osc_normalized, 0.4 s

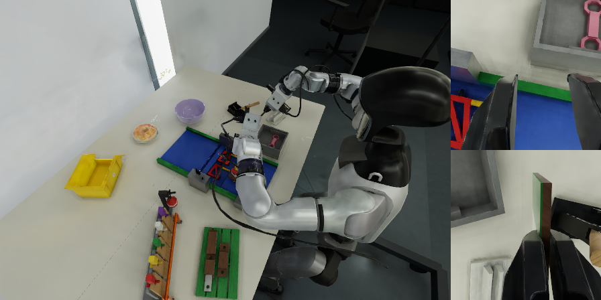R 327 -235 134, 44 14 -89, 90 -9 43, 5. L 315 -68 127, 13 -76 -64, -98 -18 2, 29. Camera 143 435 701, 31 -56 -77, -88 -48 0

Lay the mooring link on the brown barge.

[0.028, -0.118, 0.021, -0.006, 0.306, -0.073, 1.00, -0.143, -0.205, -0.082, 0.050, 0.006, -0.094, 0.27]
